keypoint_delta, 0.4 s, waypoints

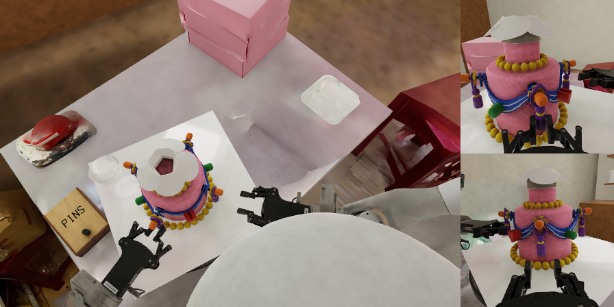R 34 646 179, -97 -13 18, 18 1 98, 30. L -150 638 121, 54 4 84, 84 -1 -54, 13. Camera 897, 0 91 42, 100 0 0

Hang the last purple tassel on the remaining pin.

R500500500499500496501500504 L501505504488500508511500493
